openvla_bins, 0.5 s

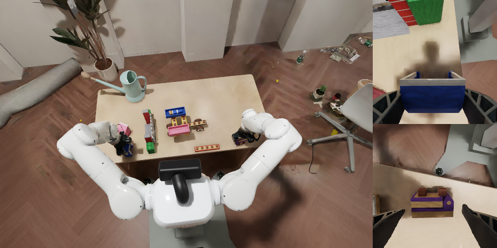R 347 89 1358, 2 47 88, -95 29 -13, 81. L -369 151 1321, 19 46 87, 0 88 -47, 61. Camera 1304, -2 -46 -89

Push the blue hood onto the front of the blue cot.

128 128 128 128 128 128 255 135 82 58 127 127 125 61
